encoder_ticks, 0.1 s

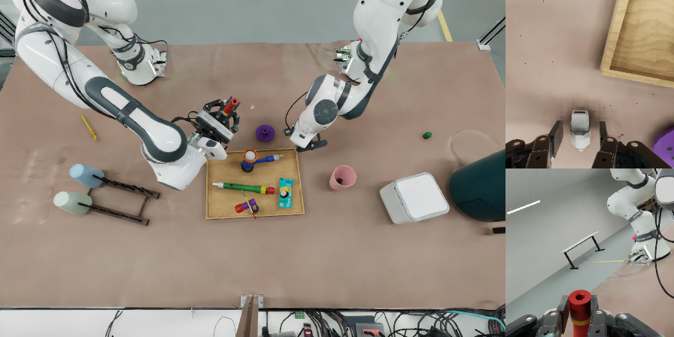R joints -7 51 46 -91 39 87 -98, 342 -52 248, -87 49 -9, 47 76 -45, 24. L joints -34 22 -6 -131 -20 139 -38, 330 196 21, -34 -8 -94, 26 -97 -1, 40. Camera 829 28 933, -34 -2 -94, 0 100 -2
1969,2633,2569,1007,2496,3038,937,24,1662,2295,1978,557,1826,3634,1620,40

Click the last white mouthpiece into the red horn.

1969,2633,2569,1007,2496,3038,937,0,1665,2287,1972,541,1819,3654,1633,40
